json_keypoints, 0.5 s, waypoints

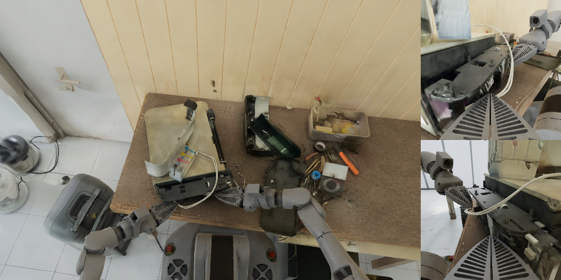R 462 29 72, 11 92 -37, 99 -12 0, 0. L 411 204 72, 58 -71 -39, -77 -64 1, 0. Camera 40 49 1277, 50 2 -87, 6 -100 1
{"right": {"points": [449.0, -81.9, 117.1, 452.5, 29.8, 72.5, 472.3, 27.4, 72.4]}, "left": {"points": [341.7, 289.6, 119.0, 403.6, 197.4, 72.3, 419.1, 210.1, 72.1]}}

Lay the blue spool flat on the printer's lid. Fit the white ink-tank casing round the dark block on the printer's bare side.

{"right": {"points": [425.0, -127.0, 121.5, 432.0, -15.3, 77.0, 451.7, -18.3, 77.0]}, "left": {"points": [305.0, 288.4, 147.8, 354.4, 183.7, 103.7, 401.1, 224.1, 103.3]}}
